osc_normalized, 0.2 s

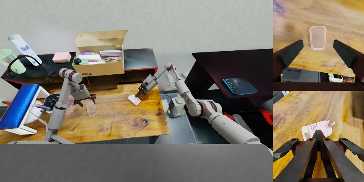R 584 -13 43, -31 63 -71, 90 44 1, 0. L 489 328 77, 1 -1 -100, 33 -94 1, 77. Base. Head 0 55. Camera 114 -3 774, 58 -1 -82, 0 -100 1

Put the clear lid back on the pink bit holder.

[0.000, 0.000, 0.000, 0.000, 0.000, 0.000, 1.00, -0.007, -0.003, -0.017, 0.000, 0.000, 0.000, -0.99, 0.000, 0.000, 0.000, 0.000, 0.000]
